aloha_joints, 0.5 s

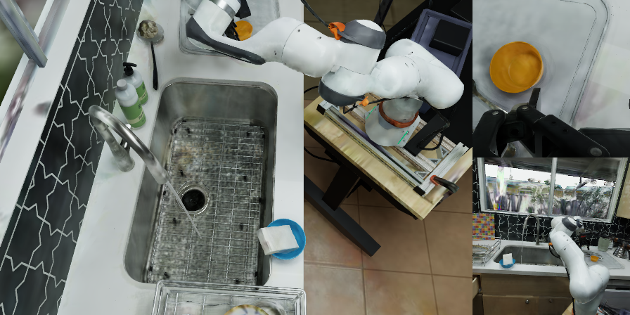R joints -6 58 -78 -84 29 87 -57, 251 -546 343, -48 9 -87, 42 90 -14, 88. Camera 925 188 1346, -31 -34 -89, -74 67 0
[-0.113, 1.006, -1.354, -1.459, 0.515, 1.526, -0.994, 1.00]

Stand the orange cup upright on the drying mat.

done
